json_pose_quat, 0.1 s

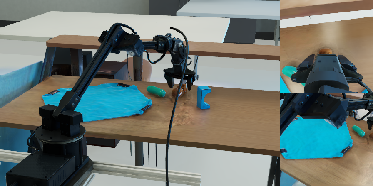R 521 -153 34, 44 -4 -90, -9 -100 0, 50. Camera -774 -407 453, 91 27 -32, 29 -96 0
{"arm": {"position": [0.521, -0.153, 0.034], "rotation": [0.011, 0.973, -0.045, 0.226], "gripper": 0.050}}

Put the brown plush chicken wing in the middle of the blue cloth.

{"arm": {"position": [0.520, -0.154, 0.020], "rotation": [0.007, 0.976, -0.042, 0.216], "gripper": 0.052}}
